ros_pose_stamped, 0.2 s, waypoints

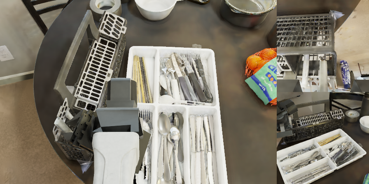R 341 193 196, 11 62 -78, -99 15 -2, 26. Camera 146 -12 759, 49 10 -87, 17 -99 -1
pose: {position: {x: 0.3412, y: 0.1932, z: 0.1956}, orientation: {x: -0.617, y: 0.714, z: 0.209, w: 0.258}}
gripper: {position: 0.0260}

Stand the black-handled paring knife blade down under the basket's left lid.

pose: {position: {x: 0.3477, y: 0.1501, z: 0.2181}, orientation: {x: -0.614, y: 0.715, z: 0.210, w: 0.261}}
gripper: {position: 0.0261}
